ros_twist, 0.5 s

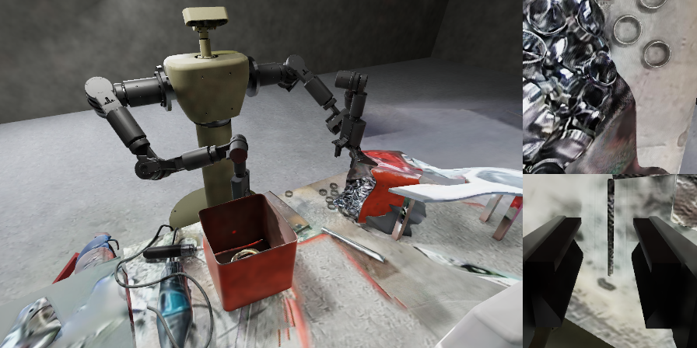R 300 -12 28, 0 0 -100, 60 -80 0, 25. L 390 430 203, -6 3 -100, -100 -4 6, 78. Camera 1097 -350 821, -73 39 -56, 47 88 0

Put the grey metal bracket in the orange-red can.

right_twist: {linear: {x: 0.001, y: 0.002, z: -0.016}, angular: {x: 0.00, y: 0.00, z: 0.00}}
right_gripper: {position: 0.026}
left_twist: {linear: {x: 0.000, y: 0.000, z: 0.000}, angular: {x: 0.00, y: 0.00, z: 0.00}}
left_gripper: {position: 0.078}
